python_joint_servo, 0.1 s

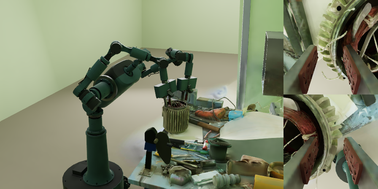R joints 98 109 109 69 0 60 55, 637 -69 198, 17 3 -98, -46 -88 -11, 27. L joints -79 103 21 -45 -138 93 -26, 708 63 198, -7 -8 -99, -46 -88 10, 27. Base. Camera 1123 -1706 884, -35 87 -34, 93 38 0
right.servo_j([1.718, 1.911, 1.907, 1.209, -0.006, 1.042, 0.964])
right.gripper.move(0.027)
left.servo_j([-1.371, 1.793, 0.366, -0.781, -2.405, 1.630, -0.454])
left.gripper.move(0.027)
base.move(0.000, 0.000, 0.000)

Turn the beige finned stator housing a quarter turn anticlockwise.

right.servo_j([1.714, 1.912, 1.906, 1.215, -0.006, 1.032, 0.964])
left.servo_j([-1.368, 1.789, 0.367, -0.792, -2.405, 1.621, -0.457])
